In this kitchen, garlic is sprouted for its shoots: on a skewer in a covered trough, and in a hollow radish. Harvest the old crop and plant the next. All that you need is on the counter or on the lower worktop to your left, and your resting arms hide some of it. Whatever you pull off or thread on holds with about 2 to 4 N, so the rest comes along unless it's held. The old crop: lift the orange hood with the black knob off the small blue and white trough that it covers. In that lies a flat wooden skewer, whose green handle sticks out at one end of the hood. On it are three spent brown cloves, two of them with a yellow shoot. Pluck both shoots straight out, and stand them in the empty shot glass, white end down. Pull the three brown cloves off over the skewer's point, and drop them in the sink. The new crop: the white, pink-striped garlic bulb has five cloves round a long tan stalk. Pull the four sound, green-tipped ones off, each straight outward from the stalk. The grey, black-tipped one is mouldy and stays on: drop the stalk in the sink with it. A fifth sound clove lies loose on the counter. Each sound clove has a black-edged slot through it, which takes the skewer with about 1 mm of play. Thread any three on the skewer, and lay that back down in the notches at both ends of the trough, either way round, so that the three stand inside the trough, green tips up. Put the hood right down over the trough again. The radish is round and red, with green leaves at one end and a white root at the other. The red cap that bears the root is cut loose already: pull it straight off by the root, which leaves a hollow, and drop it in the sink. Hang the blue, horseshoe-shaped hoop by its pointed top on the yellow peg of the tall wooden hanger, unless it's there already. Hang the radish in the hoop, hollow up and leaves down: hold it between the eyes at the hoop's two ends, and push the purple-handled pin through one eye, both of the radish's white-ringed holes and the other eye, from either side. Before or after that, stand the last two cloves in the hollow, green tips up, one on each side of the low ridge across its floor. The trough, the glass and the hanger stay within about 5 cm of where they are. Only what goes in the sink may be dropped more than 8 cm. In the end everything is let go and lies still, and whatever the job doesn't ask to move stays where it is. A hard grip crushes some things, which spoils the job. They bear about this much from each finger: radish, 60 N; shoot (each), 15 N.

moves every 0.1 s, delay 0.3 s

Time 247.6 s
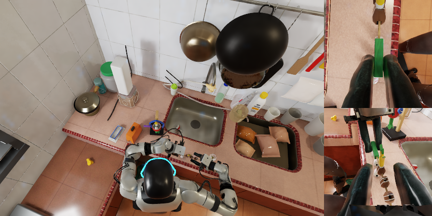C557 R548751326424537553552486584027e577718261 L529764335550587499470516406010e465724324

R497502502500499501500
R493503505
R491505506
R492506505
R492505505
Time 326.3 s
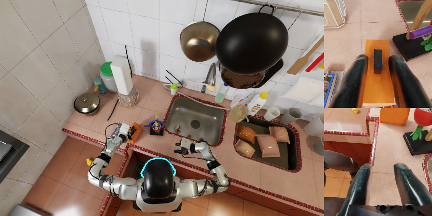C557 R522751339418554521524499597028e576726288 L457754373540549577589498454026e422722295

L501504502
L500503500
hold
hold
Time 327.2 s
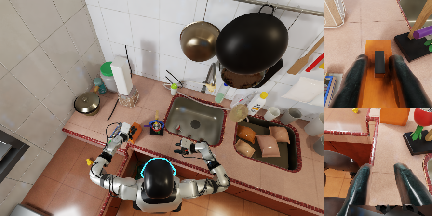C557 R522751339418554521524499597028e576726288 L457756375540549577589499454026e423723297

L500500500500500500475
L501500500500500500475
L500500500500500500489
L500500500500500500489
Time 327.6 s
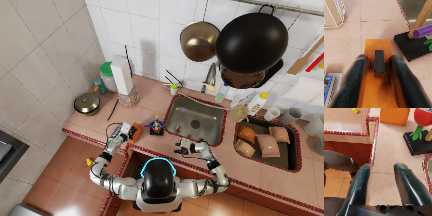C557 R522751339418554521524499597028e576726288 L457756375540549577589499454019e423723297

L501500500500500500489
L500495500
L500490500
L500479500
L499469500
L492464501
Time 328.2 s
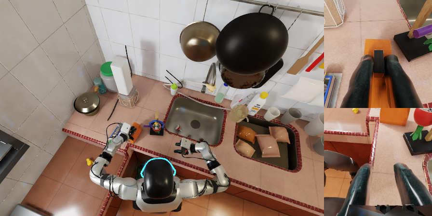C557 R522751339418554521524499597028e576726288 L457756375540550577589500454012e423723297

L485465502
L474472504
L466477505
L469484505
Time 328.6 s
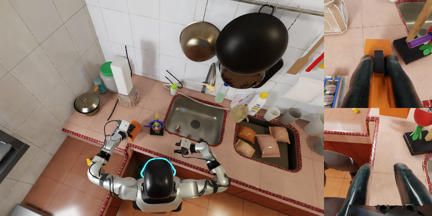C557 R522751339418554521524499597028e576726288 L456746375540550577588501453012e422718297

L466488506
L464492506
L465493506
L469497505
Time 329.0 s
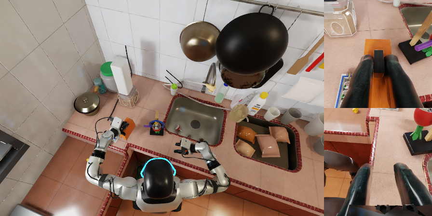C557 R522751339418554521524499597028e576726288 L447740375541550576588499453012e421714296

L475499504
L478500504
L481499503
L484500502
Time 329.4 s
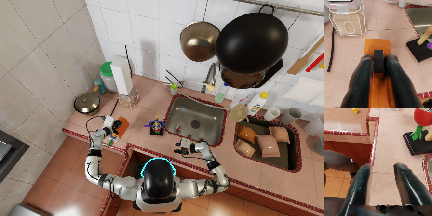C557 R522751339418554521524499597028e576726288 L436739377541550576588499453012e422714297

L488499501
L490499501
L491499502
L491499502
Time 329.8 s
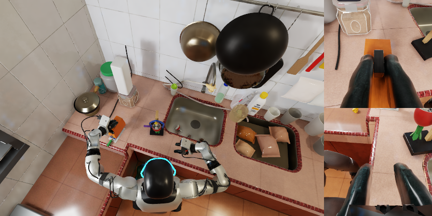C557 R522751339418554521524499597028e576726288 L430739378541550577589499454012e423714299

L491499501
L491499501
L495499501
L497499500
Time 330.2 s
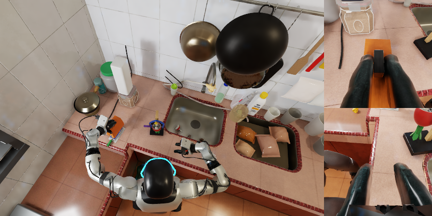C557 R522751339418554521524499597028e576726288 L427739378541550577589499454012e423714300

hold
hold
L499504500
L499509500
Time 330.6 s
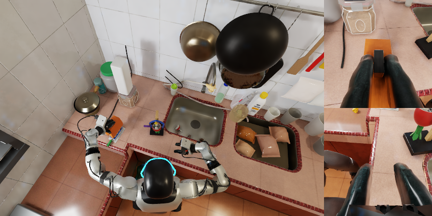C557 R522751339418554521524499597028e576726288 L426739378540550577589499454012e424714301

L499518499
L499523499
L499515500
L499511501
L498512501
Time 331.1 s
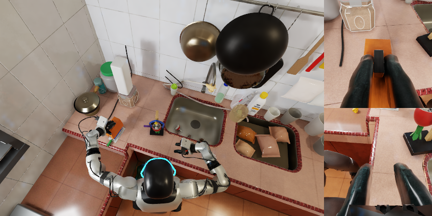C557 R522751339418554521524499597028e576726288 L426744378540550576588500453012e424716300

L499512501
L498509501
L498509500
L497510500
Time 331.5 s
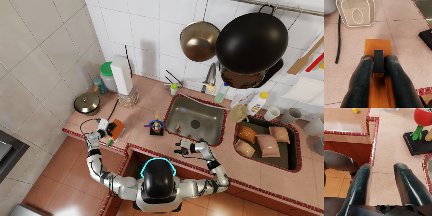C557 R522751339418554521524499597028e576726288 L426749378541550576588499453012e424719301

L498509500
L498509500
L498507499
L498506500
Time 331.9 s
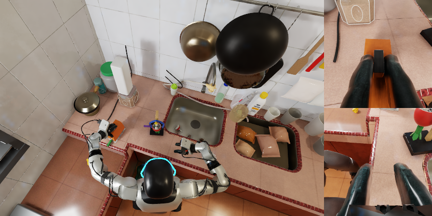C557 R522751339418554521524499597028e576726288 L426752378541550577588499453012e425721301

L498506500
L498505499
L498503499
L498502499
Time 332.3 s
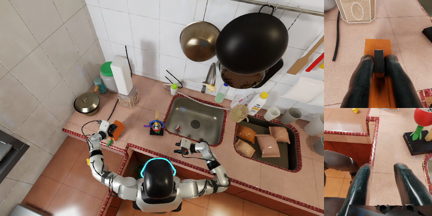C557 R522751339418554521524499597028e576726288 L426754378540549577589500454012e425722301

L498501499
L499501499
hold
hold
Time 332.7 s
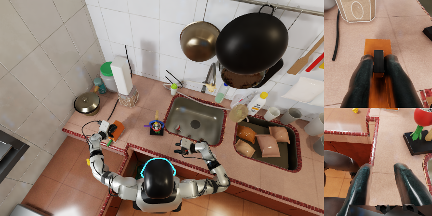C557 R522751339418554521524499597028e576726288 L426755378541549577589500454012e425723302

hold
hold
hold
hold
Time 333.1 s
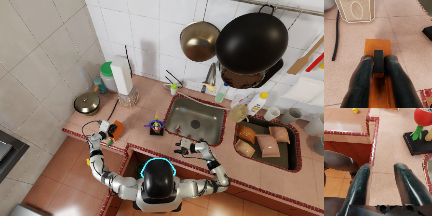C557 R522751339418554521524499597028e576726288 L426755378541549577589500454012e425723302

L499501500500499500523
L499501500500499500523
L500500500500500500517
hold
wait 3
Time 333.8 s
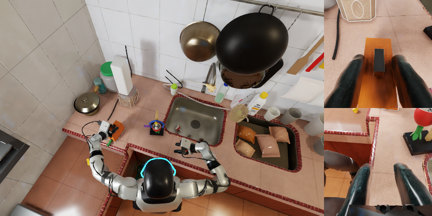C557 R522751339418554521524499597028e576726288 L425756378540549577589500454034e425723301

L498494497
L496488493
L496481488
L496477485
L496475484
L496474485
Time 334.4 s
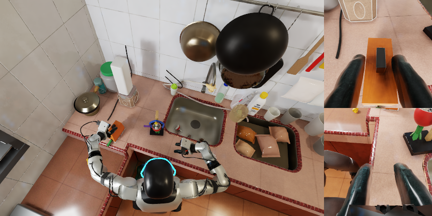C557 R522751339418554521524499597028e576726288 L424753376539550577589500454034e424721299

L497480488
L498485491
L499490494
L499493496
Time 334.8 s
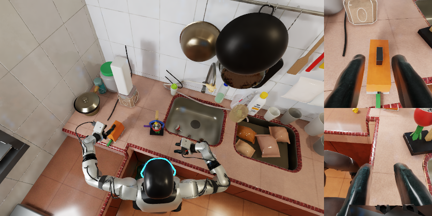C557 R522751339418554521524499597028e576726288 L421745371539550577589501455034e421716293

L500496498
L500498499
hold
hold
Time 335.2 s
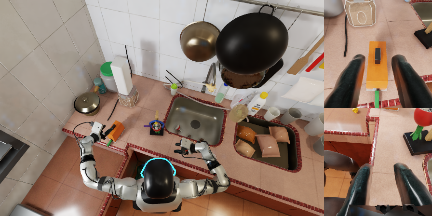C557 R522751339418554521524499597028e576726288 L420741368540549577589500454034e420713291

hold
hold
hold
hold
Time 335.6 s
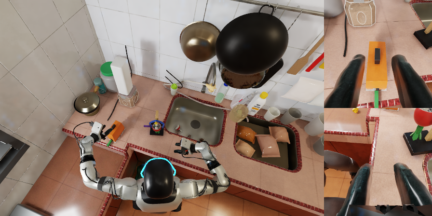C557 R522751339418554521524499597028e576726288 L420741368540549577589500454034e420713291

hold
hold
hold
hold
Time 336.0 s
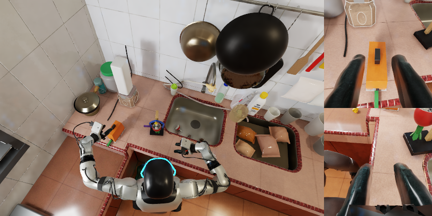C557 R522751339418554521524499597028e576726288 L420740368540549577589500454034e420713291

hold
hold
hold
hold
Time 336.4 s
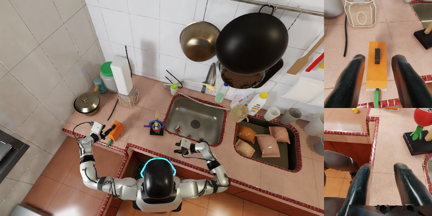C557 R522751339418554521524499597028e576726288 L420740368540549577589500454034e420713291

hold
hold
